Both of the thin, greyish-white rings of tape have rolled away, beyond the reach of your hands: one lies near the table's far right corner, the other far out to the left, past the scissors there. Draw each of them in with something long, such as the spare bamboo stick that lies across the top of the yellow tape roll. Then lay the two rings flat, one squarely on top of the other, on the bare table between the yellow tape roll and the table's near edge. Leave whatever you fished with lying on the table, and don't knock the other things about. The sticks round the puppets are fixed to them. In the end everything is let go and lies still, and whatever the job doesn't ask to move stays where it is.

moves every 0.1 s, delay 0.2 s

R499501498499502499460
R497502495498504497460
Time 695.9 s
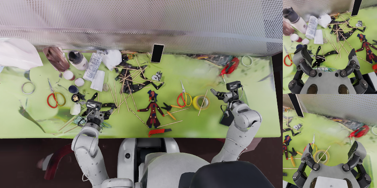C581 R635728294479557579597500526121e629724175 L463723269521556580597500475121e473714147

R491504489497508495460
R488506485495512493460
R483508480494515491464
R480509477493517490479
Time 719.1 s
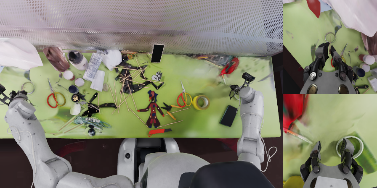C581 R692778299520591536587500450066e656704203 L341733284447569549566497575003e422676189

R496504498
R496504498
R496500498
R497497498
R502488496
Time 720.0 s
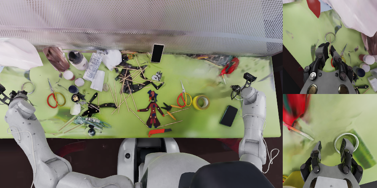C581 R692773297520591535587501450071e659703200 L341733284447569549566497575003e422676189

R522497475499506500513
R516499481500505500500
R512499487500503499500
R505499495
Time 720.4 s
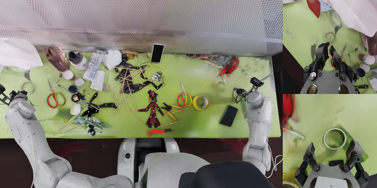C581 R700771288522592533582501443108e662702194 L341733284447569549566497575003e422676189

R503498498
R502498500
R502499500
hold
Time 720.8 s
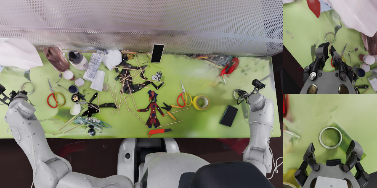C581 R702771286523592533581501442109e663701192 L341733284447569549566497575003e422676189

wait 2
R503502502500501500496
R504505503
R503510506
R503514507
R501513505
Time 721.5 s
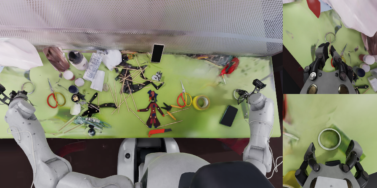C581 R703772287523592533581500441106e663701193 L341733284447569549566497575003e422676189

R499512503
R499509502
R498506501
R498502501501500500494
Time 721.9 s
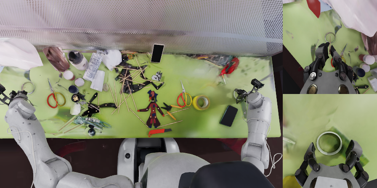C581 R704777288523592533581500441106e661702196 L341733284447569549566497575003e422676189

R498501501501500500494
R499501500500500500488
R499500501500500500488
R499500501500500500488
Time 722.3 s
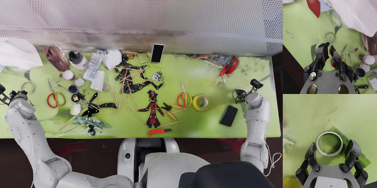C581 R704778288523591533581501441099e660703196 L341733284447569549566497575003e422676189

R499501500500499500488
R499501500500499500488
R499501500500500500488
R499501499500500500494
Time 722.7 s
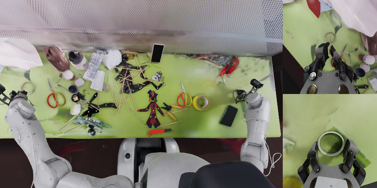C581 R704778288523591533581501441085e660703196 L341733284447569549566497575003e422676189

R499496499500500500494
R499491500500500500494
R496481498500499500504
R493475494
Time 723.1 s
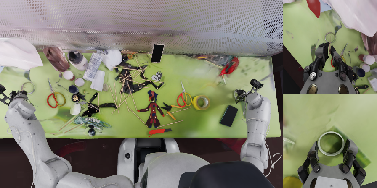C581 R704777288523591533581501441085e661703195 L341733284447569549566497575003e422676189

R480478483500497499500
R468484473500495499500
R455493461499493500500
R449497455499493500500
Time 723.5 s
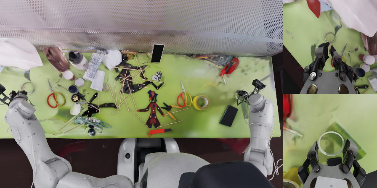C581 R698768284523591535582501443085e664701187 L341733284447569549566497575003e422676189

R446499453499493500500
R445500453499493500500
R444500454499492500500
R444500454499492500500e484500456
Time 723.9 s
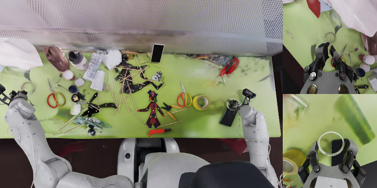C581 R678766267520591536586501450085e665700167 L341733284447569549566497575003e422676189

R443501457499493501500e481502460
R440503459499494502500
R440505463499494501500
R439506465499493501500
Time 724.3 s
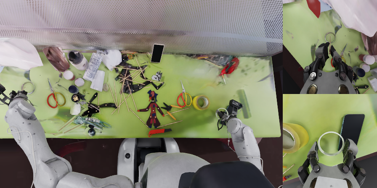C581 R656765250517591538591500459085e660699151 L341733284447569549566497575003e422676189

R445510471500494502500e478506478
R451513477499495502500e473512481
R461518485499497502500
R470520493500497502500
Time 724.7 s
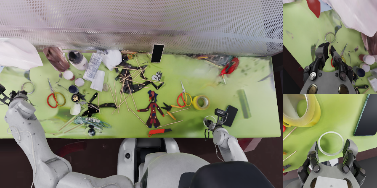C581 R635768238514591539594499467085e654699142 L341733284447569549566497575003e422676189

R483518497
R490515498e478512494
R495510500e478510493
R496507499
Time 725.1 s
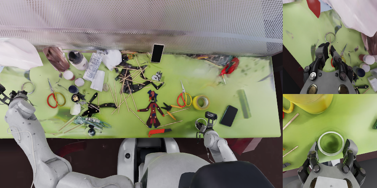C581 R625775235512591539596500470085e648703140 L341733284447569549566497575003e422676189

R499502501
hold
hold
hold
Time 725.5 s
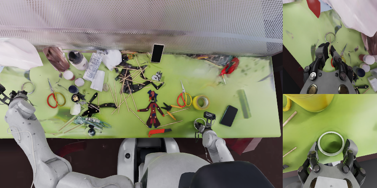C581 R625778235512591539595501470085e644705138 L341733284447569549566497575003e423676189

R500500500500499500520 L501504500
R500500500500499500520 L501508500
R500499500500500500513 L501514499
Re491502496 L502517497499501501499
R501492500e491502495 L504515495
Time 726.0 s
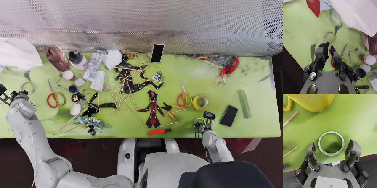C581 R624778235511591539596501471103e643705138 L341735284447569549566497575003e423677189

R500485499 L504512491
R505476502 L505508488
R511472504501501499500 L505505485500499500499
R526474511503502498500e501498498 L507502481500498500499
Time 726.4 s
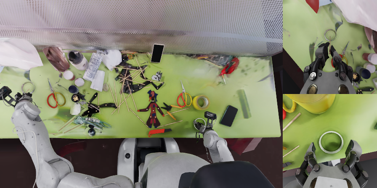C581 R625774235511592539596501470104e642706137 L343740281447569549567498574003e423678187

R537480514503503498500e500499499 L508500479500498500499
R544483516504505498500 L509499476499498500499
R547484518504504498500 L511500473499497500499
R549484519504504498500 L514500470499497500499
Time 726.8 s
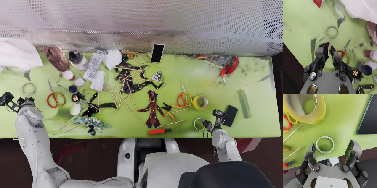C581 R635764240513590542595501468104e643705137 L346741274446570548564497577003e421676177

R549484519504504497500 L516500467498497499499
R548484518504504497500 L518500466499496499499
R547484518504504498500 L519501467499496499499
R548484518504504498500 L521501468499496499499
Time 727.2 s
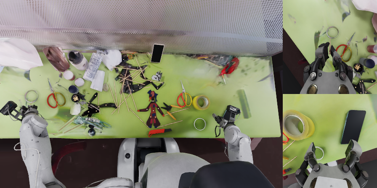C581 R654758247517587546593501463104e646705140 L352741262444570544560498580003e421673165

R548484519504504498500 L522500469499496500499
R547484519503504498500 L523500470500497500499
R546484518503504498500 L524500470500498499499
R535487514503503498500 L523500470
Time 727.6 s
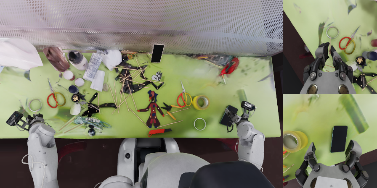C581 R672752254521584549591501458104e650706146 L360741249442571539555498584003e426675152

R525490510503502498500 L522500470e520506468
R512495505 L520500468e522506469
R505498502 L519500468
L514500475
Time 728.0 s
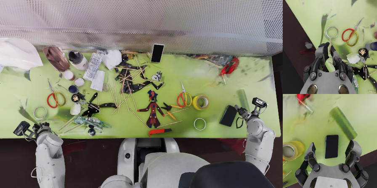C581 R685748259525582552589501455104e653706151 L370741236442572539554498584003e433676139

L509500483
L504499492
L501499497
hold
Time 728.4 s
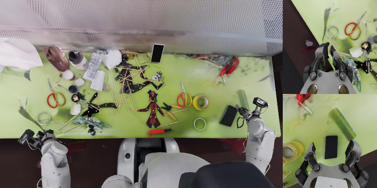C581 R685748260525582552589501455104e653706151 L375741228442572539553498585003e439676131

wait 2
L498495501
L497491501
L486487503501498501499
L476486504501497502499
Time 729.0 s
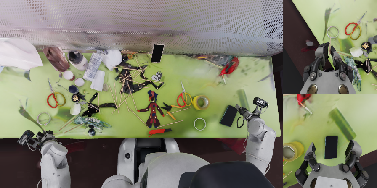C581 R685748260525582552589501455104e653706151 L375740227442572538553498585003e439676131

L455493506502494505499
L441500507503492507499
L435506507504490507499e488521533
L433508508504490507499e488523539
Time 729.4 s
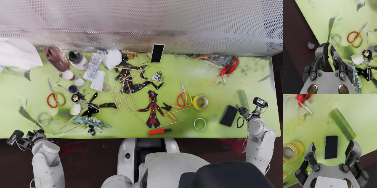C581 R685748260525582552589501455104e653706151 L361736229436568536548499588003e436677136

L435510508504490506499
L439510508504491506499
L460517505502493504499
L479523502501495501499
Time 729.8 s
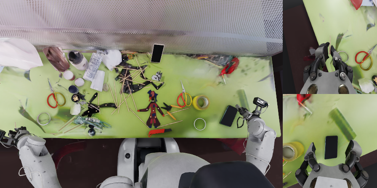C581 R685748260525582552589501455104e653706151 L333739231425559530536498593003e431684150

L502530500500498498499
L516532496499499496499
L523540493498500493498
L523544492497500492498
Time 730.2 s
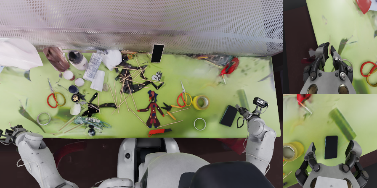C581 R685748260525582552589501455104e653706151 L327748231422557527531498595003e430688159

L520543493497500491498
L517542494497500491498
L511534496498500493498
L508528498498500495498
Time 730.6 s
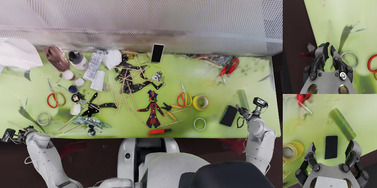C581 R685748260525582552589501455104e653706151 L335764228428565525531498595003e432692160

L505518499499499497498
L504512499
L502506500
L502504499
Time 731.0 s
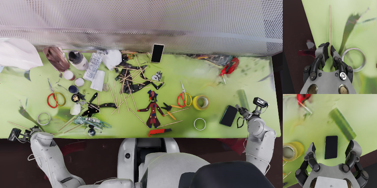C581 R685748260525582552589501455104e653706151 L337773228432570523530498595003e433695163

L501502500
L501502500
L501502499
L501502499
L501502500
L501502499
L501502499500500499523
L501501499500500499523
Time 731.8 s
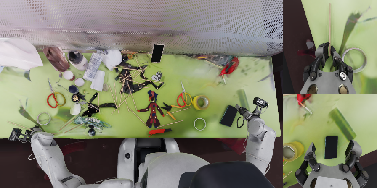C581 R685748260525582552589501455104e653706151 L337774228432570523530497595003e433695164

L501499499499500499516
L500496500
L501488503500503500500
L503483503500505500500
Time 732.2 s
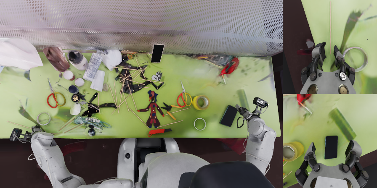C581 R685748260525582552589501455104e653706151 L338774227433571523530498595024e433695163

L508485508499513501540
L513490513498520501540
L516495513497524500540
L517497515497526500540
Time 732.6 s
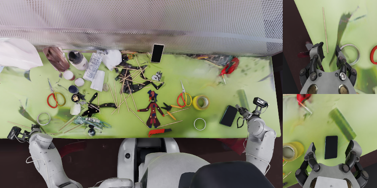C581 R685748260525582552589501455104e653706151 L341769231437571532544498590046e432691159

L518498514497526501540
L518499515497527501526
L517501513497526501511
L515500512497524501500
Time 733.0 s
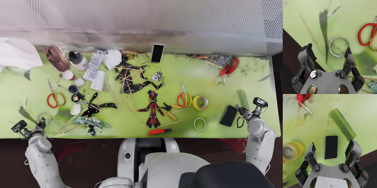C581 R685748260525582552589501455104e653706151 L350768239454572553575500566102e429685155

L511501508497517500500
L505500506498510501500
L502499504499505501500
hold
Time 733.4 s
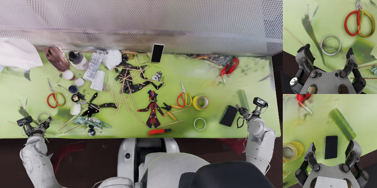C581 R685748260525582552589501455104e653706151 L356768244471574561592502540109e426681158

hold
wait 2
L498504503500500500496
L497507505
L495512508
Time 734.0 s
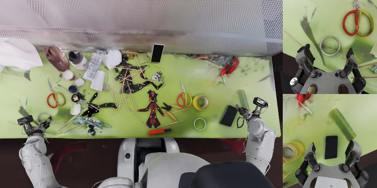C581 R685748260525582552589501455104e653706151 L357768245473574562593503538108e426681159

L494517509501499500500
L496517507
L499514504
L500510502
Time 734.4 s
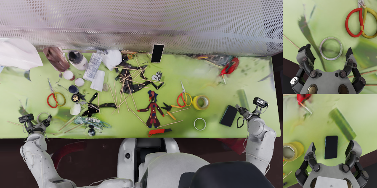C581 R685748260525582552589501455104e653706151 L354773247472574562593503538105e426685165

L500507501
L500504501501500500494
L501501500501500500494
L501501500500500500488
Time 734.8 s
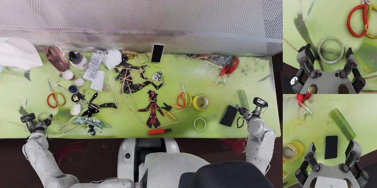C581 R685748260525582552589501455104e653706151 L354777248472573562592503538104e428688169

L500501500500500500488
L500500500500500500488
L501500500500500500488
L501501500500500500488
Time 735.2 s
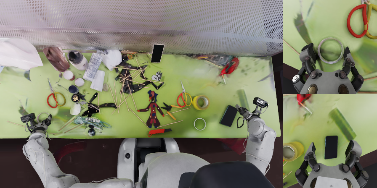C581 R685748260525582552589501455104e653706151 L354777248472573562592503538090e428688169

L500501499500500500488
L500501499500500500494
L500501500500500500494
L501501500500500500494
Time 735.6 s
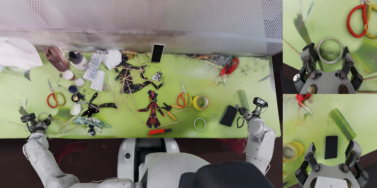C581 R685748260525582552589501455104e653706151 L354777248472573562593503538086e428688169

L501496500500500500504
L501492500
L504481500502501500500
L509473501504501500500
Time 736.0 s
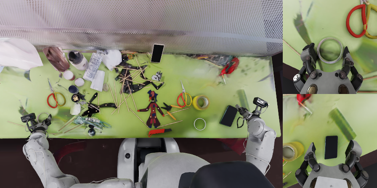C581 R685748260525582552589501455104e653706151 L355776248472573562593503538086e427687168

L523468502508504500500
L537466505512507500500
L552469505516509500500
L560470506520510500500
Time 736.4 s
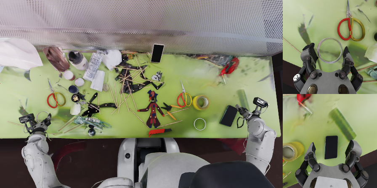C581 R685748260525582552589501455104e653706151 L361764250475566570594499534086e427682157

L565475505519512499500
L567478505516514498500e521508472
L569485505512518498500e516507481
L569489505509520498500
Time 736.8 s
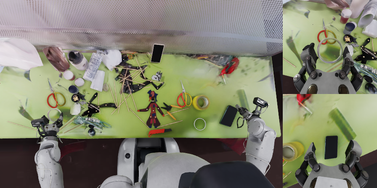C581 R685748260525582552589501455104e653706151 L387752254489545589598492516086e432680143

L571496504506523499500
L573500503504524499500
L573500503503524499500
L573498505504525498500
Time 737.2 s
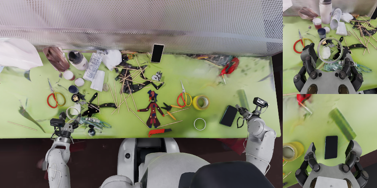C581 R685748260525582552589501455104e653706151 L417748256519534592598490484086e435682139

L574497505504526498500e497509514
L573497505504525499500e496511517
L572496506504524499500
L573498505503525500500
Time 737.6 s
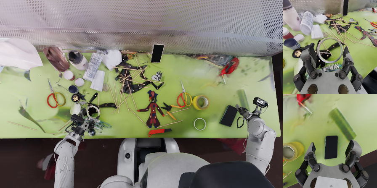C581 R685748260525582552589501455104e653706151 L448748257552529580585490449086e433683144

L573498504500525503500
L572497503497525505500e487500535
L571497502495524507500e487499539
L571498501493524509500
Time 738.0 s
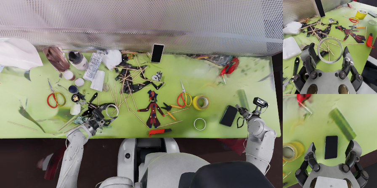C581 R685748260525582552589501455104e653706151 L478748258576531557562492422086e431687154

L572497501493524510500
L571494503494524509500
L572494503494524508500e515520561
L572494505494524508500e522518570
